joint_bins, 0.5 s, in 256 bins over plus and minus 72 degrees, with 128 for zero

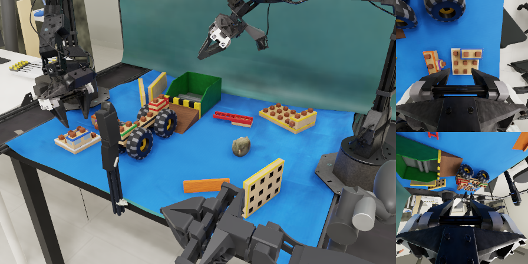R joints -16 2 5 32 58 129, 41 -8 249, -30 55 -78, -91 -41 6, 43. L joints -54 -14 53 16 42 -57, -180 294 66, -3 -25 -97, -99 14 -1, 59. Camera -777 -448 546, 75 42 -51, 49 -87 0

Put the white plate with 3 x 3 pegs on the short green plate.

128 128 128 128 128 128 182 129 135 130 131 120 125 253
